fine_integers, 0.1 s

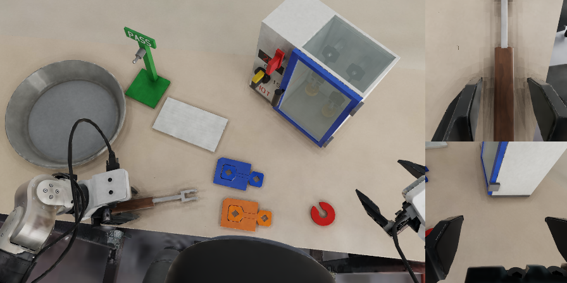R 270 -212 105, 66 54 -51, 72 -66 23, 81. L 165 199 19, 20 -58 -79, -94 -35 2, 41. Camera 72 32 681, 34 7 -94, 19 -98 0
27021,-21238,10515,-22799,-11900,-14280,8060,16542,19925,1884,21841,-15049,7337,4147

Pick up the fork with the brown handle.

27019,-21232,10521,-22796,-11904,-14279,8060,16561,19811,1693,21806,-15119,7329,4248
